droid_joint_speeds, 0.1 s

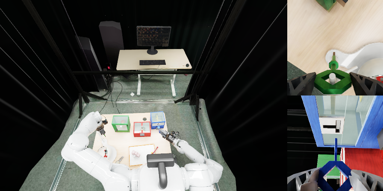R joints -80 -46 37 -75 121 16 40, 423 -94 120, 64 77 0, 0 0 -100, 40. L joints 141 37 -103 -79 -57 29 -50, 404 456 200, -2 2 -100, -80 -60 1, 42. Camera -57 72 1274, 64 -1 -77, -3 -100 -1

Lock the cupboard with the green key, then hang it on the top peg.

[0.00, 0.00, 0.00, 0.00, 0.00, 0.00, 0.00, 1.00, 0.01, -0.03, 0.03, 0.00, 0.02, -0.02, 0.01, 1.00]
